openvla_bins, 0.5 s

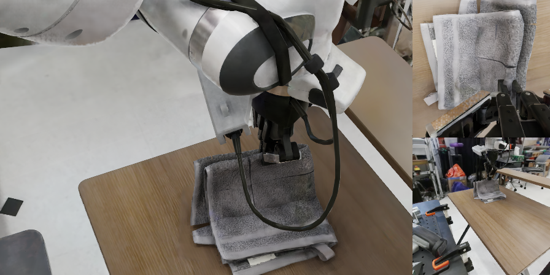R 86 24 831, -5 61 79, -23 -78 59, 10. Camera 734, 0 -69 -72

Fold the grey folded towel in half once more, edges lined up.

137 161 104 165 122 133 1
